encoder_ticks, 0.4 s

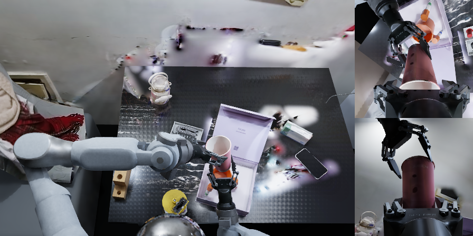R joints -64 41 -36 105 -14 25 75, 412 -172 261, 87 12 49, -2 -96 27, 72. L joints -21 -55 59 -121 44 -22 49, 410 -145 325, 34 -63 -70, 66 69 -31, 101. Camera -31 -5 1344, 49 0 -87, 3 -100 1
1323,2510,1635,3237,1885,2337,2899,72,1807,1417,2716,674,2550,1797,2602,101

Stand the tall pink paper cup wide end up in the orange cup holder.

1323,2510,1635,3237,1885,2337,2899,66,1825,1392,2729,699,2576,1806,2592,101
